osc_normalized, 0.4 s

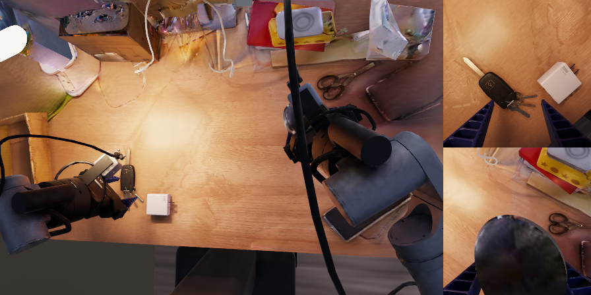R 397 -248 150, 40 28 -87, 57 -82 -1, 78. L 250 176 59, 13 -26 -96, -66 -74 12, 67. Camera 302 -195 849, 6 17 -98, 2 -99 -17

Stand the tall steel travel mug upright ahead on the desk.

[-0.079, 0.287, -0.005, 0.004, -0.006, 0.110, -0.20, 0.025, 0.030, 0.009, 0.022, 0.060, 0.170, -0.32]
